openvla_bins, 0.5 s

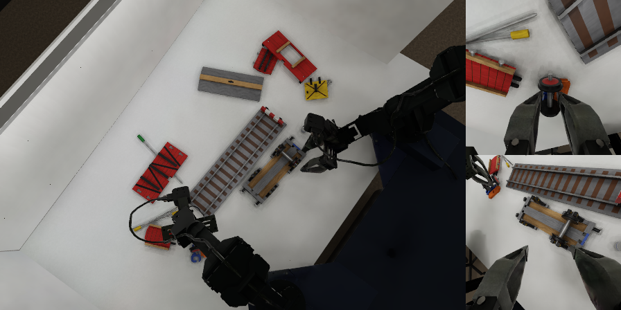R 208 11 1212, -61 40 68, 18 -77 61, 69. L -113 244 1223, 5 42 90, 97 -22 5, 23. Camera 1280, 0 -21 -98

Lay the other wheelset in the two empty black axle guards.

128 128 128 128 128 128 255 128 128 128 129 128 128 0
